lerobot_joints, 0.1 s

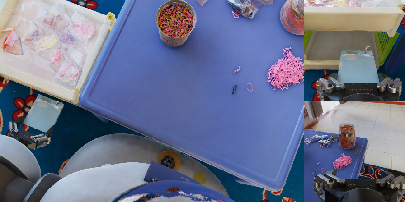R joints -110 77 72 137 18 -34 -39, 303 -330 584, 79 21 -58, 26 -96 0, 104. L joints 94 -37 19 -74 -60 -39 -15, 87 418 188, 66 2 -75, 5 -100 1, 92. Camera 113 39 1391, 15 7 -99, 41 -91 0
{"right_j1.pos": -110.2, "right_j2.pos": 77.5, "right_j3.pos": 72.5, "right_j4.pos": 136.7, "right_j5.pos": 17.9, "right_j6.pos": -33.5, "right_j7.pos": -39.0, "right_grip.pos": 100, "left_j1.pos": 93.6, "left_j2.pos": -36.9, "left_j3.pos": 19.4, "left_j4.pos": -73.9, "left_j5.pos": -60.2, "left_j6.pos": -38.6, "left_j7.pos": -15.4, "left_grip.pos": 89}

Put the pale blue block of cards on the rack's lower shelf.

{"right_j1.pos": -110.2, "right_j2.pos": 77.5, "right_j3.pos": 72.5, "right_j4.pos": 136.7, "right_j5.pos": 17.9, "right_j6.pos": -33.5, "right_j7.pos": -39.0, "right_grip.pos": 100, "left_j1.pos": 90.7, "left_j2.pos": -40.4, "left_j3.pos": 18.5, "left_j4.pos": -68.6, "left_j5.pos": -59.9, "left_j6.pos": -37.9, "left_j7.pos": -12.7, "left_grip.pos": 49}
